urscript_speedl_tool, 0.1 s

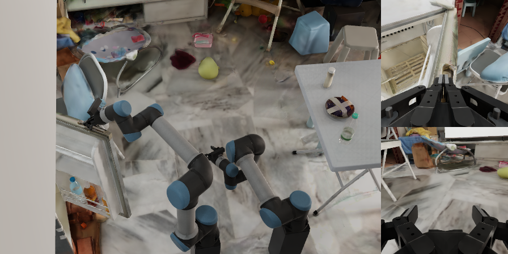R 102 2475 1891, -55 29 78, 82 5 56, 85. L -509 1761 1513, -73 64 24, 31 0 95, 1. Camera 2800, 0 76 65, 100 0 0

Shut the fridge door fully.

speedl(in_tool([0.000, 0.000, 0.000, 0.00, 0.00, 0.00]), a=5) # right
rq_move(0) # right
speedl(in_tool([0.003, -0.059, 0.011, 0.08, 0.00, -0.07]), a=5) # left
rq_move(255) # left
